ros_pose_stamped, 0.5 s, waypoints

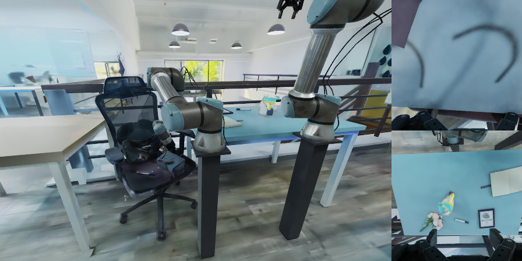R 350 -262 664, 29 -3 -96, 2 100 -3, 87. L 462 434 -281, 20 -42 -88, 82 56 -8, 88. Camera -661 506 350, 92 -18 -34, -19 -98 0
right_pose: {position: {x: 0.3495, y: -0.2623, z: 0.6639}, orientation: {x: 0.006, y: 0.989, z: -0.014, w: 0.144}}
right_gripper: {position: 0.0869}
left_pose: {position: {x: 0.4618, y: 0.4335, z: -0.2812}, orientation: {x: 0.443, y: 0.863, z: -0.147, w: 0.190}}
left_gripper: {position: 0.0876}

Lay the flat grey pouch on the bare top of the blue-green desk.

right_pose: {position: {x: 0.3497, y: -0.2623, z: 0.6637}, orientation: {x: 0.006, y: 0.989, z: -0.014, w: 0.144}}
right_gripper: {position: 0.0876}
left_pose: {position: {x: 0.4384, y: 0.4685, z: -0.2808}, orientation: {x: 0.411, y: 0.886, z: -0.113, w: 0.181}}
